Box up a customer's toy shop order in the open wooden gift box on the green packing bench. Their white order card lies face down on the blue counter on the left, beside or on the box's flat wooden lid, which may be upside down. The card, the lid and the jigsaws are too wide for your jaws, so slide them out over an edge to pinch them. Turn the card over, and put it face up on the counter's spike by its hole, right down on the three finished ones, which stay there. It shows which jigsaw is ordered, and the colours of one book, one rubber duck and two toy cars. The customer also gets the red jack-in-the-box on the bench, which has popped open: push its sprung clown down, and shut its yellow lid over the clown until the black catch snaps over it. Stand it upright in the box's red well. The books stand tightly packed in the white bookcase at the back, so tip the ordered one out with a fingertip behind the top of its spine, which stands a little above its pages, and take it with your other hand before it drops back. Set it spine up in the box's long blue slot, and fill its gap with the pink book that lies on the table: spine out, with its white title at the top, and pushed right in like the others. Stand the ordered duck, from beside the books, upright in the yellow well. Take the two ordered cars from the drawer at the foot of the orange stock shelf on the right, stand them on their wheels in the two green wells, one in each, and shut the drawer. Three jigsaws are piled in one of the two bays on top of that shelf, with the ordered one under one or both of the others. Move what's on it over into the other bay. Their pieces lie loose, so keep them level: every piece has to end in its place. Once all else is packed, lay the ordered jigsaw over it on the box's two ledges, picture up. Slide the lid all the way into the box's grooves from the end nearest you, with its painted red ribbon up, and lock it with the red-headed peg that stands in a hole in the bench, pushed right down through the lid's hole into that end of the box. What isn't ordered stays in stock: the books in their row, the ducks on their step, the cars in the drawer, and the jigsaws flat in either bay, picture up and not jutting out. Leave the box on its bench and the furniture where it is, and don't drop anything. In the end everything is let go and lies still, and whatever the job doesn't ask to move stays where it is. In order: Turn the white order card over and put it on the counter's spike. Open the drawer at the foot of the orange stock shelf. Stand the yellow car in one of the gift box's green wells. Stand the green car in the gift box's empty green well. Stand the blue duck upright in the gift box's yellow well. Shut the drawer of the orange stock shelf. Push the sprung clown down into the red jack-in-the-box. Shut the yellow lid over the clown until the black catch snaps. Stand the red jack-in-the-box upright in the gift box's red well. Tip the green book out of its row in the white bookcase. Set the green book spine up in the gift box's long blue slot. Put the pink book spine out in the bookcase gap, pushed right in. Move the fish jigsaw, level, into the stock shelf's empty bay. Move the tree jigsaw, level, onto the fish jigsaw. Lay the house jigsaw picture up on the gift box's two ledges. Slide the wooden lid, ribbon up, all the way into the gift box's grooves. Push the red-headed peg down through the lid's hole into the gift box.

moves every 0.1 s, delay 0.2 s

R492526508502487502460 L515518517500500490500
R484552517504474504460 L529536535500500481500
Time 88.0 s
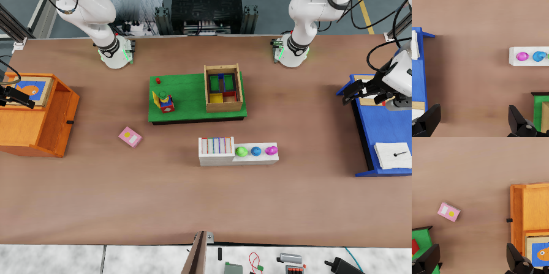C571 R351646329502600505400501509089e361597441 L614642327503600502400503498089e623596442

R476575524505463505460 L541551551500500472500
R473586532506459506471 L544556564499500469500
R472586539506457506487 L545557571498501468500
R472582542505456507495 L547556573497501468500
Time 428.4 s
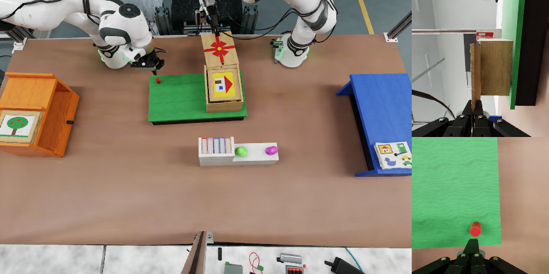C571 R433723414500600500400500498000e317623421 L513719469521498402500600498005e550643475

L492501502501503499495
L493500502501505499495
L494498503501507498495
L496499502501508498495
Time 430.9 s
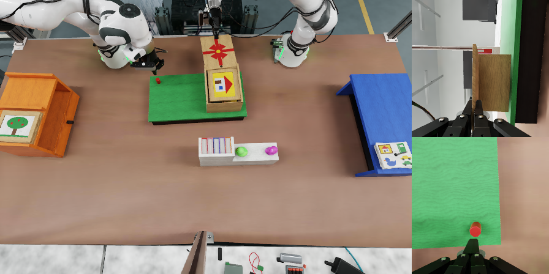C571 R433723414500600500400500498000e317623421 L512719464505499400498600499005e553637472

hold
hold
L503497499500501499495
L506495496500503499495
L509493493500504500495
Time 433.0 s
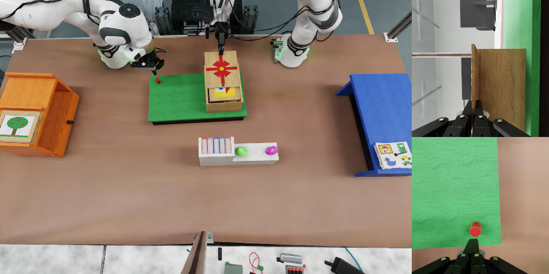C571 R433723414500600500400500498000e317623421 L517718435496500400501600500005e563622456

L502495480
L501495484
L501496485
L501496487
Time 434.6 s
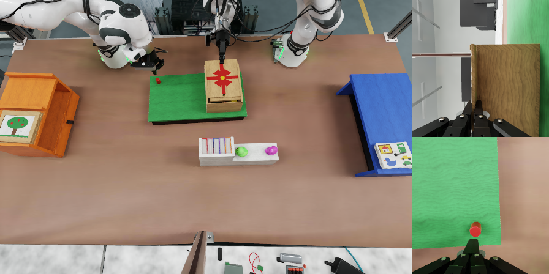C571 R433723414500600500400500498000e317623421 L518718424496500400501600500005e566619452

hold
L501499501
L501499501
R500500500500500500540 L501499501500499501531
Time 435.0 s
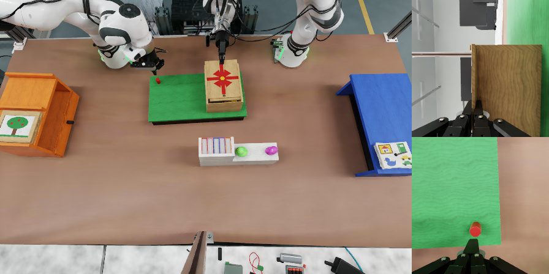C571 R433723414500600500400500498000e317623421 L518718423496500400500600500005e567618452

R500500500500500500540 L501499501500499501531
R500500500500500500540 L501499501500499501531
R500500500500500500533 L501500502500499500519
R500500500500500500520 L502501502500499500506
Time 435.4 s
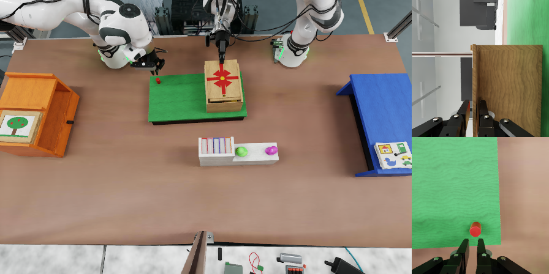C571 R433723414500600500400500498022e317623421 L518717423496500400500600500023e567618452

R500500500500500500508 L502501502
L502501502
L502501502
L502501502
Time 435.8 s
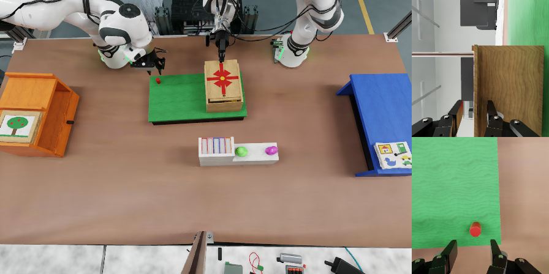C571 R433723414500600500400500498049e317623421 L518717423496500400500600500036e567618453

L501501502
hold
hold
hold
hold
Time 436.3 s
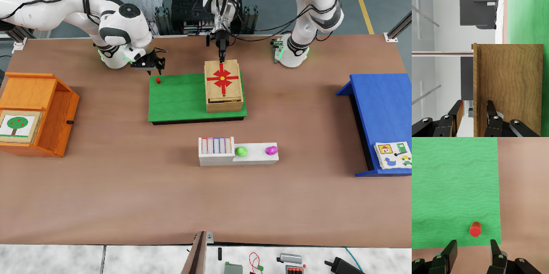C571 R433723414500600500400500498049e317623421 L518717424497500400500600500036e567618453

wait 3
L500501510
L500501521
R500512499500498500500 L497501525500495500500
R500521498500496500500 L494502524500492500500
R501528497499495499500 L492504518500490500500
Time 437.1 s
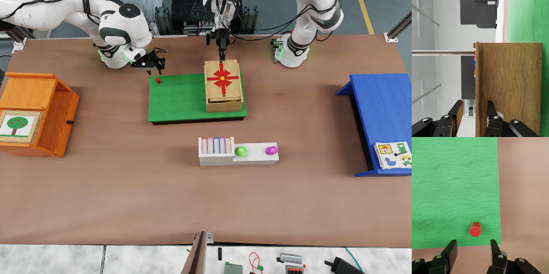C571 R433723414500600500400500498049e317623421 L519717426497500400500600500036e566618454

R502523497499496499500 L493507509500492500500
R502521499498496499500 L496508502500494499500
R502518500498496499500 L498508498500496499500
R502518500498496499500 L499506497
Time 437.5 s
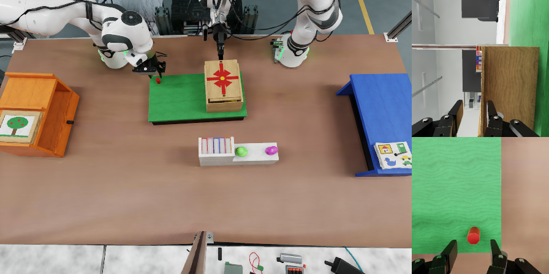C571 R432729413500600501400500494049e319624419 L517716433504500400498600500036e563621456

R501517501498496499500 L499504498
R501516501498497499500 L499503498
R502514501498497498500 L499502499
R502514502498497498500e503501496 L499502499
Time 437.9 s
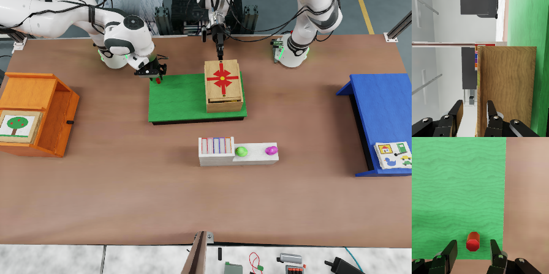C571 R432733412499600501400500491049e321623418 L517717432507500400499600500036e562623456

R501514502498497498500
R501511504499497498500
R502508505
R502505505
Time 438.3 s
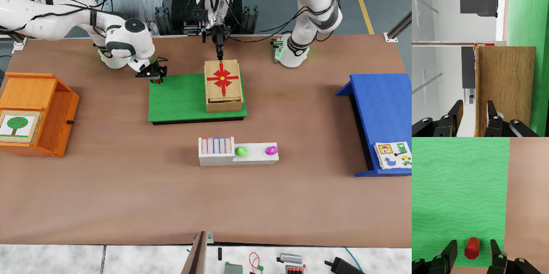C571 R432736412500600500401500489049e322623417 L517717432507500400499600499036e561624456

R502504505
R502504505
R502504505
R501504505
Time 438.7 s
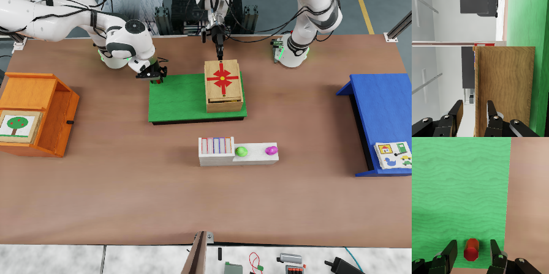C571 R432737412500600500401500488049e322624416 L517718432507500400499600499036e561624456

R500503505
R500501503
hold
hold
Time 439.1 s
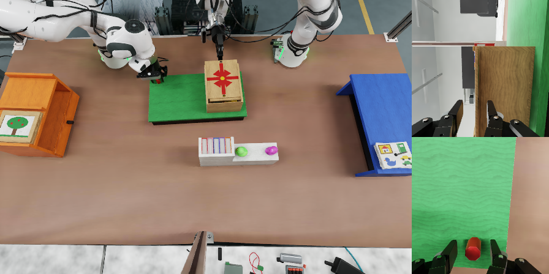C571 R433738413501600500401501486049e322624416 L517718432507500400499600499036e561624456

hold
R499500499500502500460 L500499500500500500464
R499500499500502500460 L500499500500500500464
R499500499500501500460 L500499500500500500466
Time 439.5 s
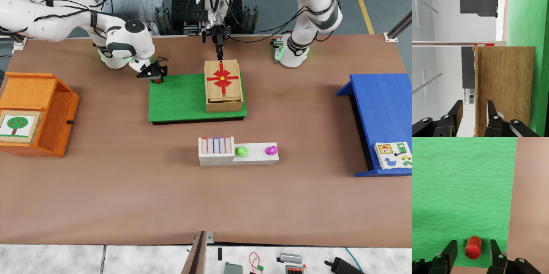C571 R433738413501600500401501486047e322624416 L517718432507499400499600499035e561624456

R499500499500501500470 L500499500500500500481
R499500499500500500480
R499500499500500500480
R499500499500500500480
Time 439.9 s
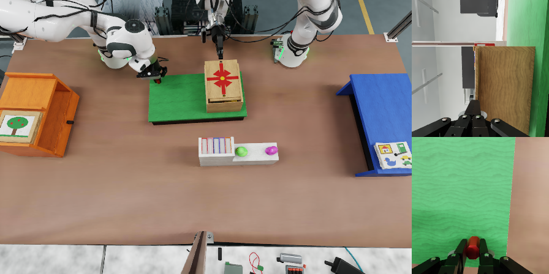C571 R433738413501600500401501488020e322624416 L517717432507499400499600499000e561624456

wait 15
L500500494
L501500489
L501500483
L501501479
L501502478
L500503479502502499500
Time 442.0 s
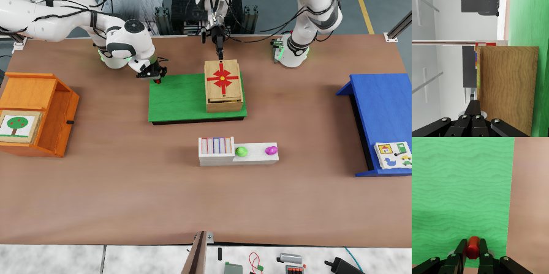C571 R433738413502600500401501488021e322624416 L517717430508499400499600499000e562624455

L499503481502504499500
L499503485501504499500
L498502485501505499500
L498503485500505499500
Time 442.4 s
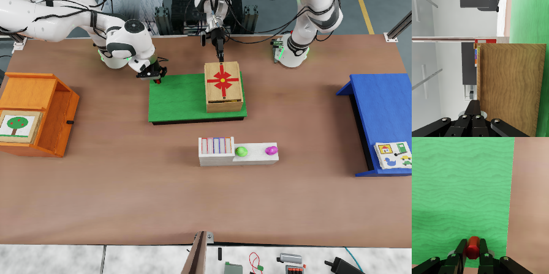C571 R433738413502600500401501488021e322624416 L518717426511499401499600499000e562623454

L498503484501505499500
L498504484501505499500
L498504486501504499500
L497503489501504499500
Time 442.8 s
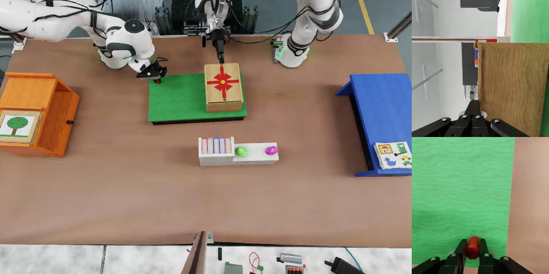C571 R433738413502600500401501488021e322624416 L518716424511499401499600499000e563622453

L497503491501504499500
L497504493501505499500
L497504493501505499500
L497504493501505499500
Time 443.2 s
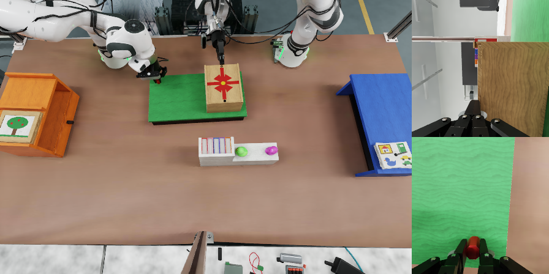C571 R433738413502600500401501488021e322624416 L518716423511499401499600499000e564621452

L498502494500504499500
L499502495
L499502495
L499502495
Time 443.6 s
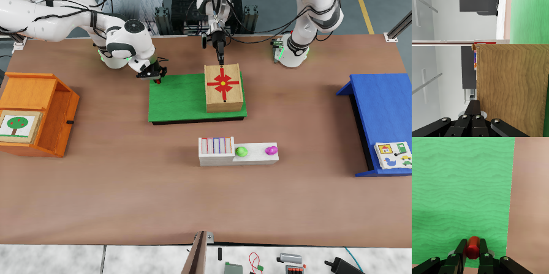C571 R433738413502600500401502488020e322624416 L517717422507499400500600499000e564621452

L499502495
L499502495
R500490500 L499492505501499501540
R500480500 L498482515501499501540
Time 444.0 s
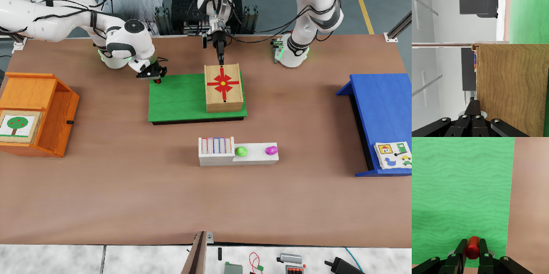C571 R433738413502600500401502488020e322624417 L517717422506499400500600499000e565620453

R501468500 L498472525501499501540
R501458500 L500467534501498500540
R511439501 L523460528505495501540
R521423502 L544454518508492502540
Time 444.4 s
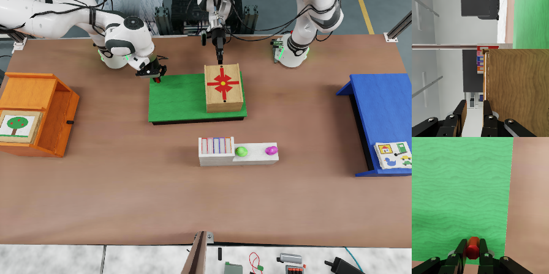C571 R433734413501600498401501487020e321623418 L516713425505500400500600500032e567617454

R537411505504501499490 L566451501512489503539
R547406507505501498490 L576452487514489503527
R539431509505500498490 L562460485510491503515
R553446513506500499490 L560459484508492504500
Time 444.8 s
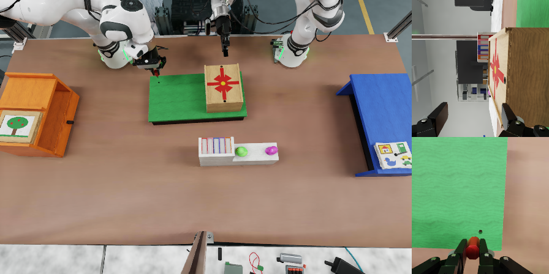C571 R437715411500600495401499488020e321621421 L526703429512510401499599510080e580607459

R540469513506500500490 L548468492505494504500
R555470514505502501490 L556466491508493504500
R571478514504504503490 L567461489511491505500
R590482515504506503490 L577456484515489507500e641528566
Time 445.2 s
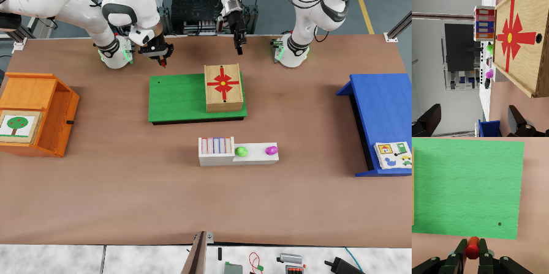C571 R450700413503600496401503486020e331618417 L544694422520521404497598520089e615596477

R604487516502506503490 L581450484516489509500
R609489515501507503490 L581451487517490510500
R609488514499507502490e617473535 L556468497513494509500
R606486512499507502490e609487535 L530486505509498507500
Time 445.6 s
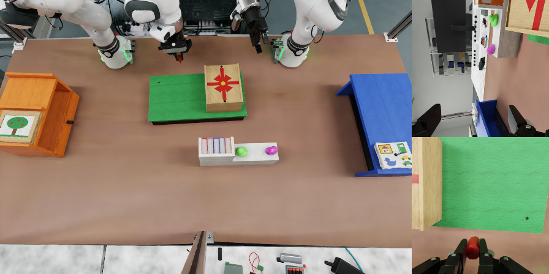C571 R475699418502600500401502487020e354612416 L568680412534533412491594532089e646601492

R577484507499507501490 L509498511506500505500
R568491506500506500490 L499505513504500502500
R561501507503505501490 L495507513505499501500
R552518507505505502490 L494506513505499501500
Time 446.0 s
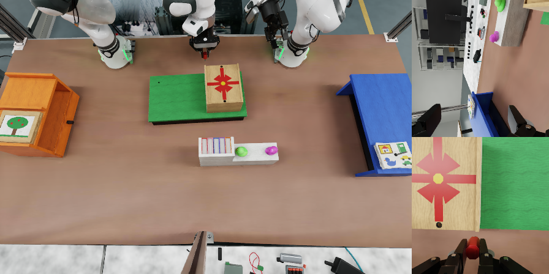C571 R499697420502600496401501490020e380608422 L577675410533538414486592536089e665611496

R545532509506504503490 L494503512504500501500
R530531511507504503490 L494500509
R518527510507503503490 L496498506e496492489
R509519508506503503490 L499498503e495493491
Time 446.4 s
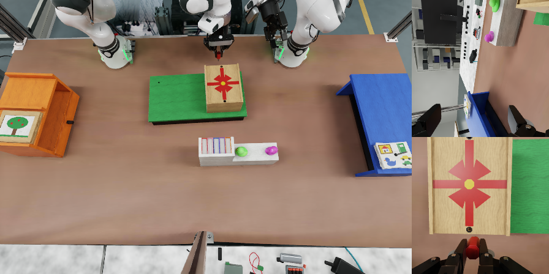C571 R514699420503600494400503491020e392612424 L576677413531542415485591539089e666610495

R505514507505503503490
R504511507504503503490
R503511508504503503490
R504510508504503503490
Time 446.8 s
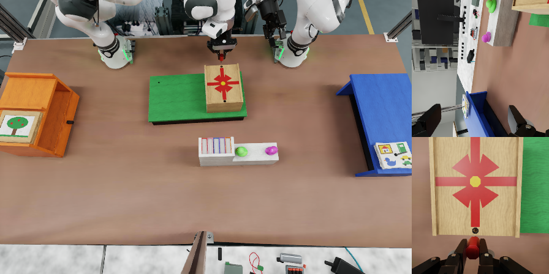C571 R516701420503600496400503492020e395615422 L576677414532543416486590541089e665609493

R504509506503502502490 L501498499
R503506503 L500498499
R502502501 L500498499
L500498499
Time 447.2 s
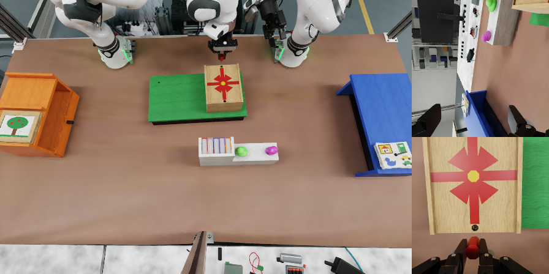C571 R517704422501600499400501494020e397617420 L576677414533543416485590540089e665609493

R499497499 L500498499
R498497499 L500498499
R497498500 L500498499
R497498500 L500498499
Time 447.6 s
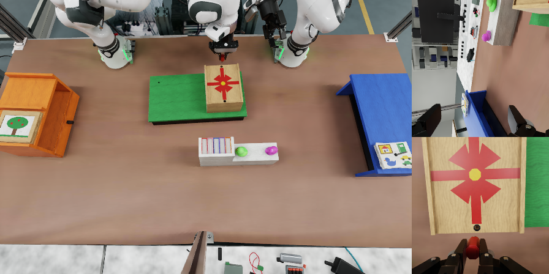C571 R517705422501600501400501495020e398619419 L576677414533543416485590540089e665609493

R497498500 L500498499
R497498500 L500498498
R497498500 L500498499
R497498500
R497499500
R497500500
R497501500
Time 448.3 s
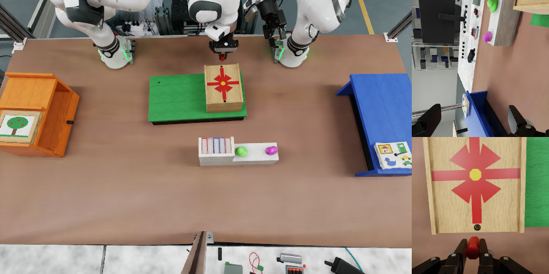C571 R517704422501600500400501495020e398618420 L576677414532543416485590540089e665609493

R497501500
R498502500
R498501499
hold
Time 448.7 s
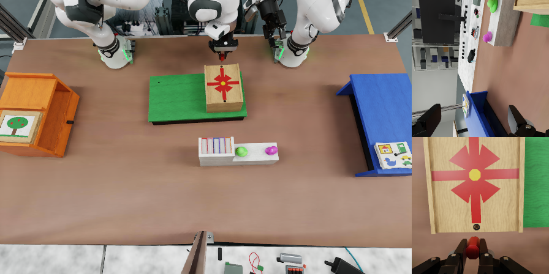C571 R517704422501600499400501494020e398618420 L576677414532543416485590540089e665609493

hold
R500503497
R500506496
R501508496
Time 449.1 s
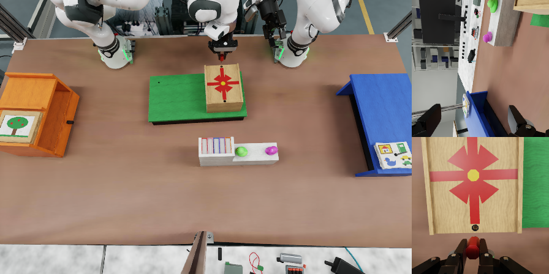C571 R516704422500600499400500494020e398618420 L576677414532542415485591540089e665609493

R502509495
R503510494
R505511494
R506510495
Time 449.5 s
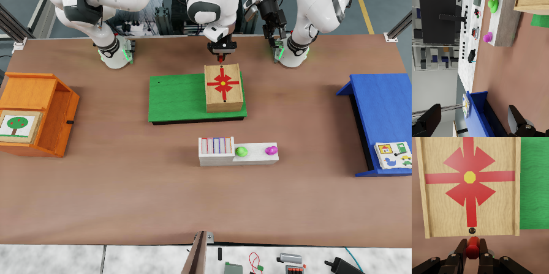C571 R515705420499600499400499495020e397618420 L576676414532542415485591540089e665609493

R506508497
R507506499
R507505499
R507504499
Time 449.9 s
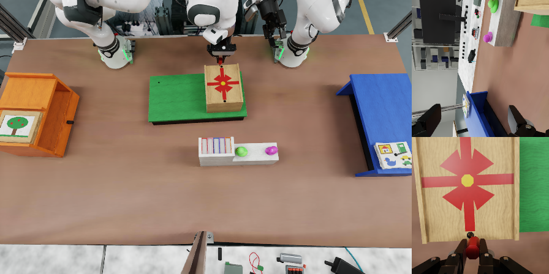C571 R515707419499600499400499496020e397618419 L576676414532542415484591539089e665609493

R507504499
R506504500
R505504501
R504504502
